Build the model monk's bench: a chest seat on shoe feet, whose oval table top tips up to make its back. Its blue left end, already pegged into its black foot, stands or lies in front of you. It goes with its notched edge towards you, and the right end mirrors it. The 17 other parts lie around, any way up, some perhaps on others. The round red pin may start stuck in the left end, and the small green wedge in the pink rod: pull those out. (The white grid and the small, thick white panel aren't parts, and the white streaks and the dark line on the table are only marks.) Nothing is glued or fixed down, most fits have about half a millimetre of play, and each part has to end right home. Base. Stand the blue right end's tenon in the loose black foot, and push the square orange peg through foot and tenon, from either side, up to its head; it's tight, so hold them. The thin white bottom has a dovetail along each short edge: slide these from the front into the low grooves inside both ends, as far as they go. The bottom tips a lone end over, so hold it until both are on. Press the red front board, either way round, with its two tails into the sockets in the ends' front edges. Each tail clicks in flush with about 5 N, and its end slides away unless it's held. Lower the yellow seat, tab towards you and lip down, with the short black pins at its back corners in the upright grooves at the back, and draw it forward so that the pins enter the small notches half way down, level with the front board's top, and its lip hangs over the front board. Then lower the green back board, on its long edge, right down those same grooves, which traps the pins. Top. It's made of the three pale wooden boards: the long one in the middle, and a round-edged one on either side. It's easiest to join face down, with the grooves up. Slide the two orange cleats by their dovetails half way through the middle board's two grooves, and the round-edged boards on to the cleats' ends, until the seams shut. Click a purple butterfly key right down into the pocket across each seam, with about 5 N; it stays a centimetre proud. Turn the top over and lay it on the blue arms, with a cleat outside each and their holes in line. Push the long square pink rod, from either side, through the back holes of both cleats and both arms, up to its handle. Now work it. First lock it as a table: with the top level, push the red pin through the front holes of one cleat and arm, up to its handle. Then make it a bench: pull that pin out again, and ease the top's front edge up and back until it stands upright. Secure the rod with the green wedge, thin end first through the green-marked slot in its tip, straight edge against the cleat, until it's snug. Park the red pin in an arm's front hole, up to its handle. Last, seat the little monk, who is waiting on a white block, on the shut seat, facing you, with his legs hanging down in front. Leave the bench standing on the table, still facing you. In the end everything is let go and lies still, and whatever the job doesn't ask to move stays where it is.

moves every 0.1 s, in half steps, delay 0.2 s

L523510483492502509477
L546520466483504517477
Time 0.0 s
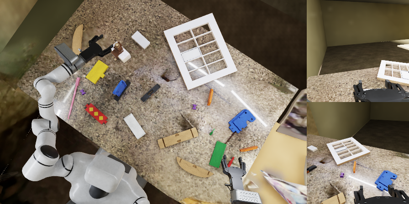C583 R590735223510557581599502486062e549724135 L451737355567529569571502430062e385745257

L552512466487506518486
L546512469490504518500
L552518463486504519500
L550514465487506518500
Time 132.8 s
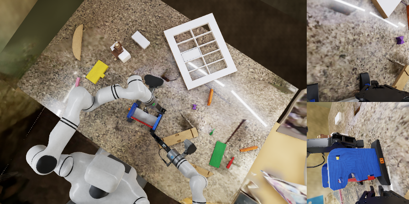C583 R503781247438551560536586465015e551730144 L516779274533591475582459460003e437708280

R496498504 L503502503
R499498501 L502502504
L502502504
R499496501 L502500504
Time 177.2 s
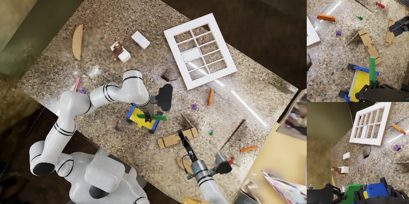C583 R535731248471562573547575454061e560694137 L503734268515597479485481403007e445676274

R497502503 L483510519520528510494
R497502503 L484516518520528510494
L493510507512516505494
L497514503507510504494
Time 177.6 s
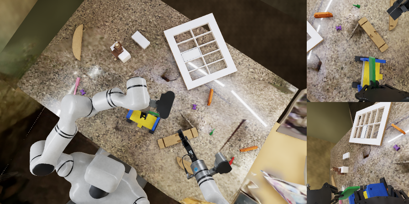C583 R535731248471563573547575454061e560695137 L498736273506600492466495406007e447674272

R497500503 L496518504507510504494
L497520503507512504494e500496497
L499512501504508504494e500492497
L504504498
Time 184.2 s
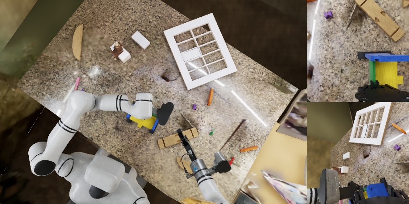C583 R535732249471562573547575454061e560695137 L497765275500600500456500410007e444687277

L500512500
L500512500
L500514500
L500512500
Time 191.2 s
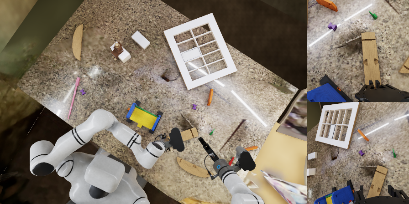C583 R560740237479586547555550433061e565682149 L524776238524597508529501404011e460694262

R505502497 L501512493
R505502497496500499500 L503512494500496500500
R505502497 L503508494
L501502496
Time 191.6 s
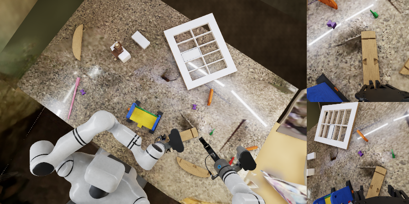C583 R561741237480586546556549433061e565682149 L524779237524597508531500405011e460695261

hold
hold
hold
L500498503506516500540
L500498506510532501540
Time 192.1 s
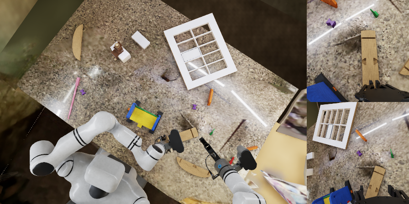C583 R562741237480587545556548432061e565681150 L524779236524597509532500405011e461696260

L502498507509536502538
L500498508510534504520
L500498508510534504508
L500498506511536502500
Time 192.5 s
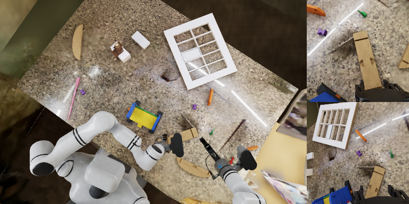C583 R562741237480587545556548432061e565681150 L524779237525596509510507401056e461695261

L502498507510534501500
L502496507510536504500
L500496508510534504500
L500498508511534502500
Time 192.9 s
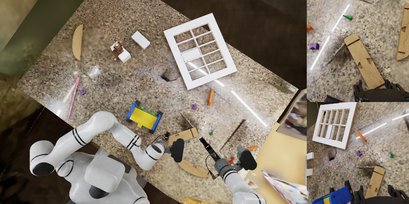C583 R562741237480587545556548432061e565681150 L524779238525596510482515403061e460694261

L500498506511536502500
L502496507509536502500
L502496507510536504500
L500498508511534502500
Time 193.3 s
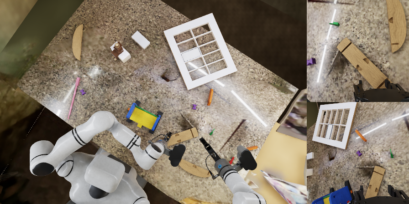C583 R562741237480587545556548432061e565681150 L524779239526596511456522413061e460693262

L500498506511534502500
L500498506510534504500
L502498507510534504500
L502496507511536502500
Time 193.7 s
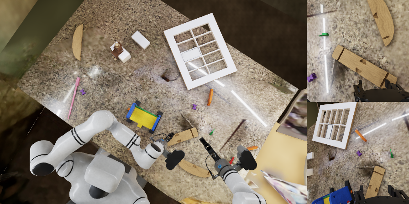C583 R562741237480587545556548432061e565681150 L524779240527596511434527429061e460693262

L502496507511536502500
L502498504510534504500
L502498504510534504500
L502498504511536502500
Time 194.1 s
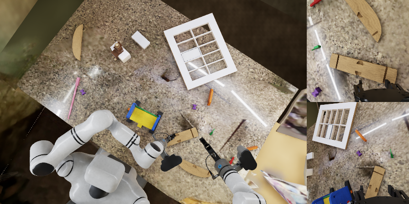C583 R562741237480587545556548432061e565681150 L525779241527595512417530452061e459692263

L502498504511536502500
L502498504510534504500
L503498505510534504500
L504500504511534502500
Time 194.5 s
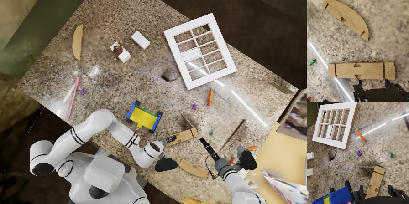C583 R562741237480587545556548432061e565681150 L525779241528595512407530479061e459691263

L503500503511534502500
L504500501512536505500
L506500503512536505500
L506502500510534504500
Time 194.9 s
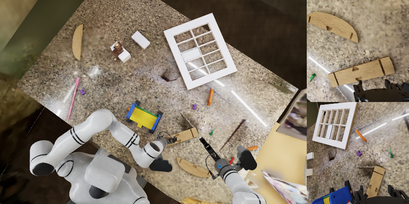C583 R562741237480587545556548432061e565681150 L525779242529595513404528507061e459691263

L504504496510534504500
L504504496512534505500
L504504493512536505500
L504504490510536507500
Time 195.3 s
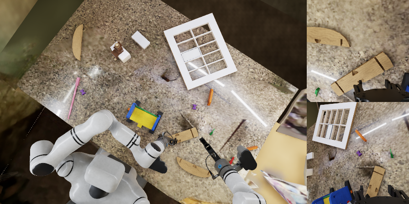C583 R562741237480587545556548432061e565681150 L526779242529595513409523534061e460690262

L502504489510534507500
L502504489510534507500
L502504489510536507500
L501502490510536507500
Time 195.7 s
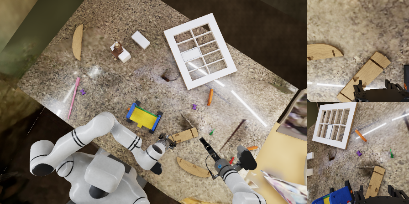C583 R562741237480587545556548432061e565681150 L527780240528595513421515559061e461690260

L498502490507536507500
L497502492507536507500
L493500493505534507500
L491498492505534507500
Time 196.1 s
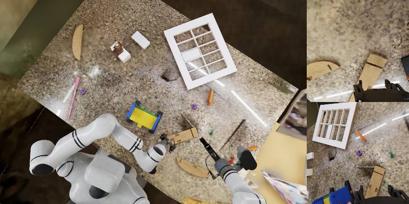C583 R562741237480587545556548432061e565681150 L527780238527595512440507579061e462690258

L490494493503528505500
L490492493504524504500
L490492493504524504500
L494494495502514504500
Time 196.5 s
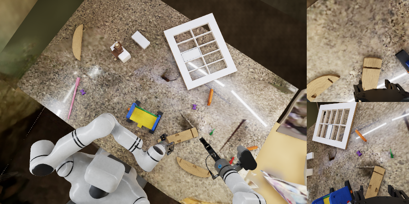C583 R562741237480587545556548432061e565681150 L525780237526596510460501592061e462689259

L499496499
hold
hold
hold
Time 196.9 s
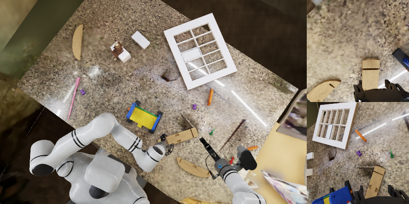C583 R562741237480587545556548432061e565681150 L524779236525597509468499595061e462689259

L500504500
L503510500
L503512500
L501514501
L503516503
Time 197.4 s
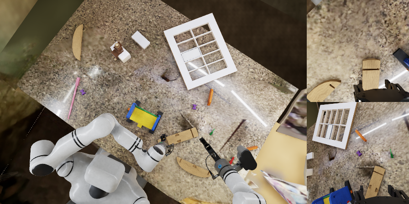C583 R562741237480587545556548432061e565681150 L524780236524597509468499595061e462689258

L503514503
L501514501
L503514503
L503512503
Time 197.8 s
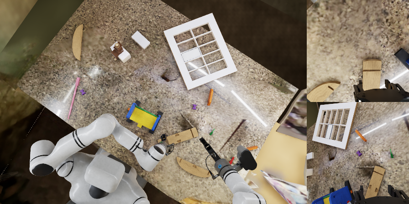C583 R562741237480587545556548432061e565681150 L525783236524597509468499595061e462691258

L503514503
L501516501
L501514501
L504512501
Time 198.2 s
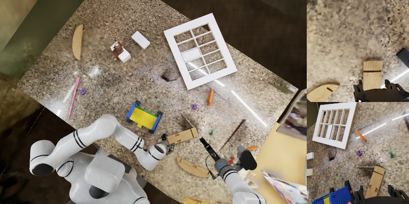C583 R562741237480587545556548432061e565681150 L525785236524597509468499595061e462692258

L503514503
L501514501e500496500
L503514503e501494499
L507510501
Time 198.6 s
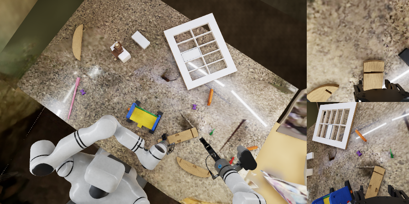C583 R562741237480587545556548432061e565681150 L526788236524597509468499595061e463694257

L506508503
L501506499
hold
hold
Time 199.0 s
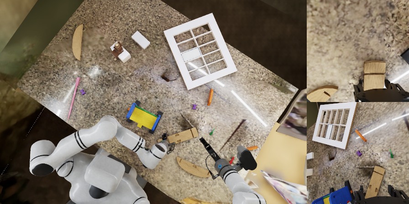C583 R562741237480587545556548432061e565681150 L527790237524597509468500595061e463694256

hold
L500500503500502497460
L499500501499502499460
L500500503500500500460
L500500503500498500460
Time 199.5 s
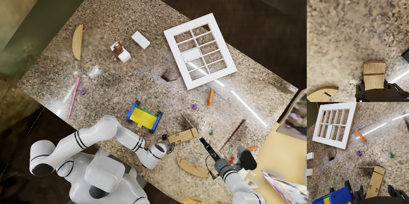C583 R562741237480587545556548432061e565681150 L527790236525596508469500595050e463694257

L500500500500500500460
hold
hold
hold
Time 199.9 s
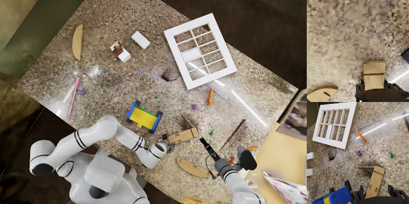C583 R562741237480587545556548432061e565681150 L527790237525596508469500595050e463694257

hold
R506502500500502500462 L500474500
R513506498499502499462 L500448500
R517510496497504497475 L506448503494486500490
R515510498497504497493 L507464507490474502490
R514510499 L507476507486468504490
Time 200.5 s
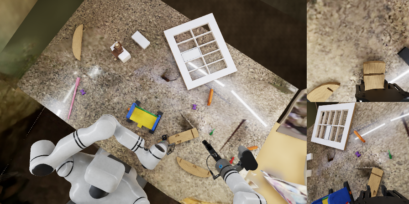C583 R563742236481588544555547431027e565681150 L526784236524597507467501594050e463691257

R516508501499504499500 L509478505485466502490
R516508501497504497500 L509480502483464501490
R516508501 L508478500483466501490
R514508499499504499500 L507478501483466504490
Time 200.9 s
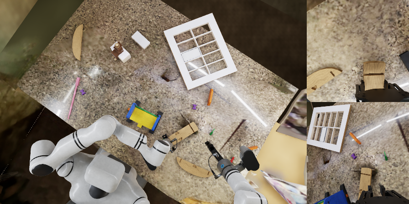C583 R567744236484589543554544429024e565682151 L528780237521598503446509584050e463689257

R514510499497504497500 L506478500483464504490
R514508499 L507478495485464502490
R516508501499504499500 L505476494485466502490
R514510499 L508474497485464502490
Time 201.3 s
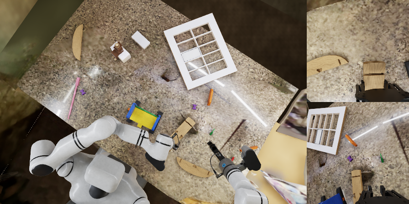C583 R570745235486590541554542427024e565682151 L529776236519598496427517566050e463689256

R514508499499504499500 L507476495486464504490
R516508501497504497500 L507476495486466504490
R516510501 L507476493483466504490
R516508501499504499500 L508476494483464504490
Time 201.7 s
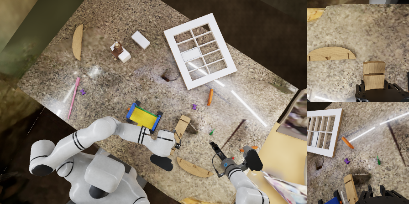C583 R573747235488591540552540424024e566682152 L530771235519598490412521542050e463688256

R514510499497504497500 L508476494485466502490
R514508499497504497500 L508476494486466504490
R514508499 L508476494485466505490
R514510499499504499500 L508478494485466505490
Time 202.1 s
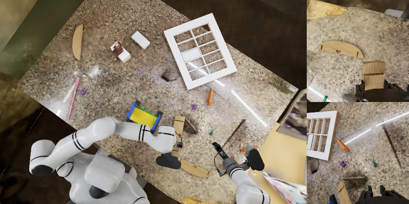C583 R576749234491592538551537422024e566682153 L531767233519597484404522516050e463687255

R514510499497504497500 L508480491485466505490
R514508502 L509480492485466505490
R514508502499502499500 L511480494485466505490
R514510499496504499500 L510482495485464505490
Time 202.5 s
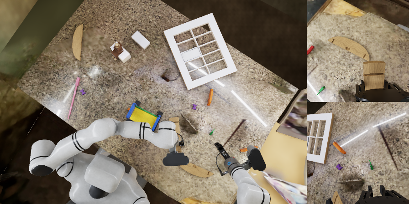C583 R579751234493593537549535420024e566682154 L533763232520595478402518488050e464686255

R513510498 L508482494485466505490e495502509
R514510499499504499500 L510484495485466505490
R515512498497504497500 L508488500483466507490
R514510499 L507488498483466507490
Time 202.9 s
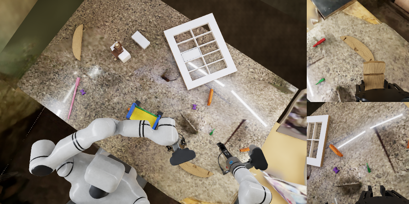C583 R582753233495594535548533419024e567683156 L535759231523593473408511461050e463686255

R513508501499504499500 L508488497485466508490
R514510499497504497500 L508488500485468508490
R514510502497504497500 L506490500485466508490
R514510502 L503492500484466509490
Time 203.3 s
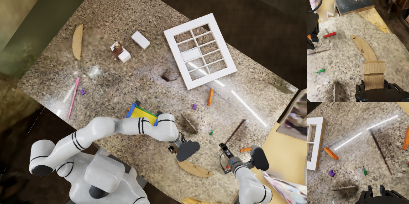C583 R586755232498594533546530417024e567684156 L537757230525592469421501439050e463686256

R514508499499502499500 L504492504484468509490
R508506500 L503494505490480505490
R507506501499502499500 L501496501492484503490
R508508500 L502496504489478506490
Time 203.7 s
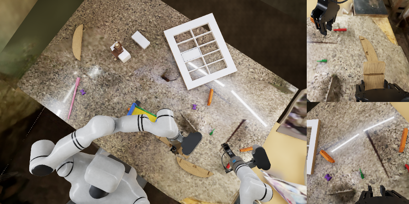C583 R589757232500595531545528415024e568684158 L537756231527590465437489423050e462686257

R507506501499502499500 L502496507489478506490
R509506502 L502496507489478506490
R510506501499502499500 L503496505488476508490
R510508498 L503496505489480506490
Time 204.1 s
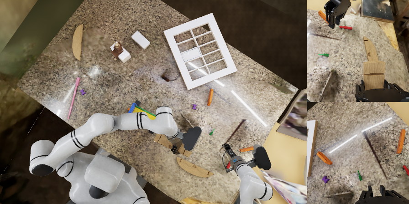C583 R590758231501595530544526414024e568685159 L537756231528589463450481416050e462687258

R504504501 L500498503495490503490
hold
hold
hold
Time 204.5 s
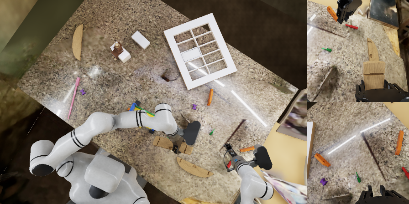C583 R592759231502596529543525414024e568685159 L538756232529588461460474412050e461687259

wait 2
R506504500499502499500 L502498504493486505490
R511508499497504497500 L502498507485472511490
R514508499497506497500 L502498510484468512490
R514508499 L499500510484468512490
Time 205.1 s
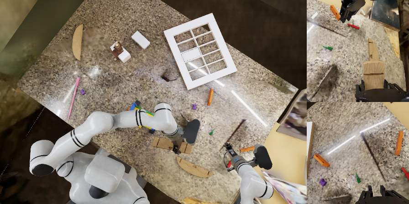C583 R593759231503596528543524413024e568685160 L538755233529587461468470410050e461688260

R514508499499504499500 L500500508484468512490
R515510498497504497500 L502500513484468512490
R514510499 L502500513484468512490
R514510499499504499500 L502500513484468512490
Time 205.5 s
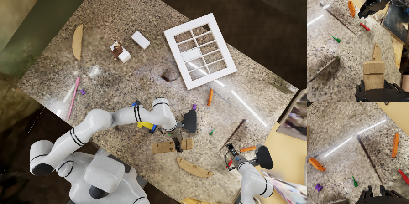C583 R596761230505596526541522411024e569686161 L538755235531585458493458410050e460689262

R514510496497504497500 L502500513485468511490
R514508499497504497500 L502500513485468511490e487512518
R514508499497504497500 L501500514484470512490
R514508499 L501502514484470512490
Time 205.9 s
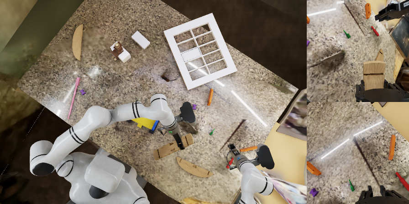C583 R599763230508597524539519410024e569687162 L539755237534583456519448417050e458690264

R514510499499504499500 L501504511482468514490
R515510498497504497500 L502502513484470512490
R514510499497504497500 L502502515484470512490
R514508499498504496500 L502502515484468512490
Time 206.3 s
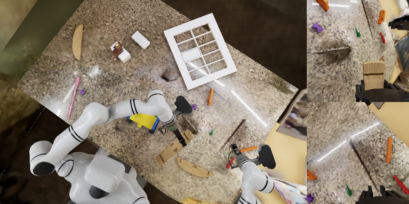C583 R602765229510597522537517409024e569688164 L539755240537581454543441431050e456692267

R514510499500504497500 L504502517484468512490
R513510498499504499500 L502500515484470512490
R515512495496504499500 L502502515484468512490
R514508499497504497500 L504502517484468512490
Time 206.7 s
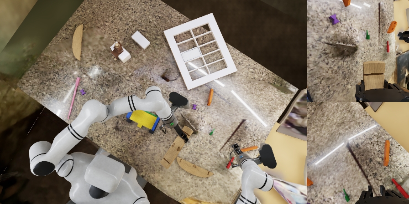C583 R605767229512597520535515408024e569689165 L540756243540579453563439451050e454693269

R513510498 L504502517484470512490
R513510498497504497500 L504502517484470512490
R514510496497504497500 L501502517484470512490
R513508501497504497500 L502502515482468514490
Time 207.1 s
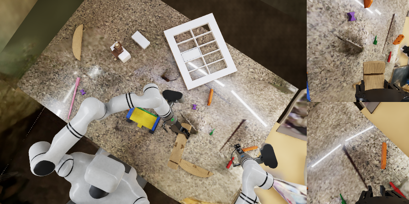C583 R608769228515597518533512406024e570690167 L540756246544577454577442476050e452694271

R515510498 L504502517482468514490
R514510499499504499500 L504502517484470512490
R514510496497504497500 L504502517484470512490
R513510498497504497500 L504500517484470512490
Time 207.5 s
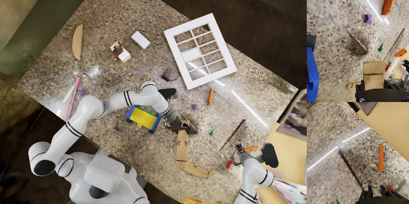C583 R611771227517597515531510405024e570691169 L541756249547576454586449502050e451695273

R514510499 L504500517484470512490
R514510499497504497500 L504502517484470512490
R514510499498504496500 L502502515484470512490
R513510501498504496500 L502502515484468512490
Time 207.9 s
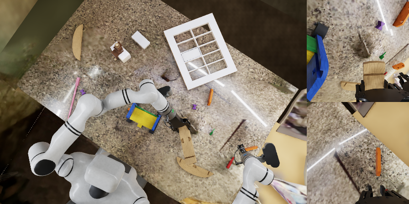C583 R614773226519597513528507404024e570692171 L542757252550575456587459528050e449696274

R514510496 L504502517484470512490
R513510498499504499500 L504502517484470512490e501508499
R515510498497504497500 L504502517484468515490
R515510498497504497500 L501504511484472515490
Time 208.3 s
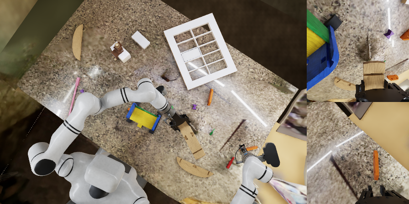C583 R617775226521597511526505404024e570693173 L543757256553574459580472553050e447696275

R507506501 L502502507491484508490
R506506500 L502502504492486506490
R508506500499502499500 L502502507488480508490
R510506498 L502502510491482508490
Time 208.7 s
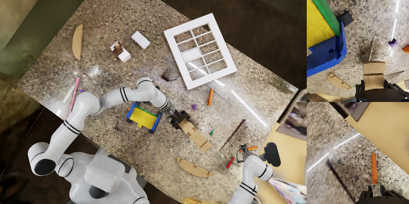C583 R620777225523597509524503403024e570694175 L543757259554575461571485569050e447697276

R507506501499502499500 L502502510491480508490
R510508498497504497500 L503500511489478509490
R508506500 L503500511491482508490
R504504501 L502500507496490504490
